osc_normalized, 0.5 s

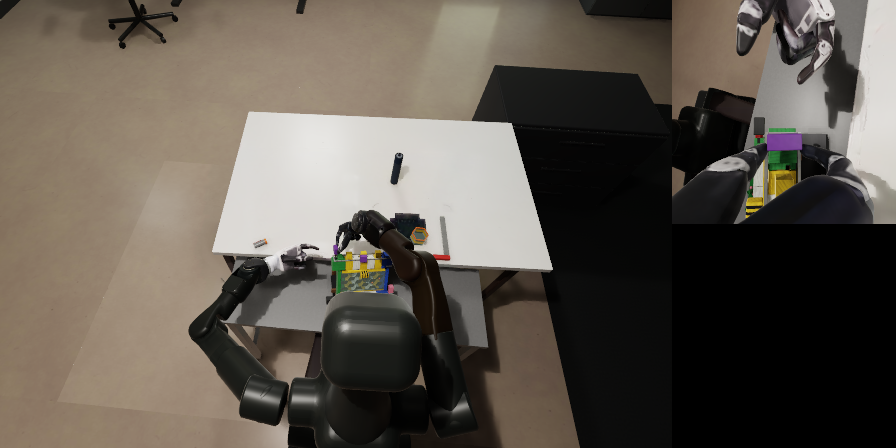R 504 71 164, -45 41 -80, 89 19 -41, 28, tips -10 85 173, -11 133 186, -17 88 124, -37 96 123, -56 103 119. L 479 152 168, -13 -95 28, 83 -26 -49, 53, tips -11 85 167, -12 159 169, 6 108 114, 22 106 114, 43 109 112. Camera -90 49 1281, 53 3 -85, 6 -100 1

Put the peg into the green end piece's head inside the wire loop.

[-0.015, -0.006, -0.035, -0.002, -0.001, -0.002, 1.00, 0.000, 0.000, 0.000, 0.000, 0.000, 0.000, 0.000, 0.000, 0.000, 0.000, 0.000, 0.000, 0.000, 0.000, 0.000, 0.000, 0.000, 0.000, 0.000, 0.000, 0.000, -0.14, 0.000, 0.000, 0.000, 0.000, 0.000, 0.000, 0.000, 0.000, 0.000, 0.000, 0.000, 0.000, 0.000, 0.000, 0.000]
